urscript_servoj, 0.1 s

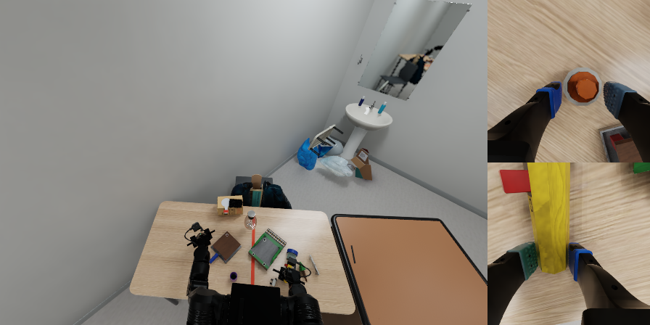R joints -6 16 -6 91 20 -24 -58, 199 -201 18, 10 -3 -99, -35 -94 -1, 30. L joints -29 -22 6 54 -27 28 40, 386 300 67, 42 27 -87, 55 -84 1, 44. Camera -75 47 1195, 70 1 -72, 4 -100 2
servoj([-0.1061, 0.2755, -0.1118, 1.5864, 0.3515, -0.4229, -1.0191]) # right
rq_move(175) # right
servoj([-0.5013, -0.3902, 0.1054, 0.9456, -0.4780, 0.4865, 0.7003]) # left
rq_move(137) # left

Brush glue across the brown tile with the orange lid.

servoj([-0.1061, 0.2725, -0.1084, 1.5859, 0.3472, -0.4193, -1.0202]) # right
rq_move(255) # right
servoj([-0.5077, -0.3855, 0.1033, 0.9423, -0.4771, 0.4826, 0.7007]) # left
rq_move(134) # left
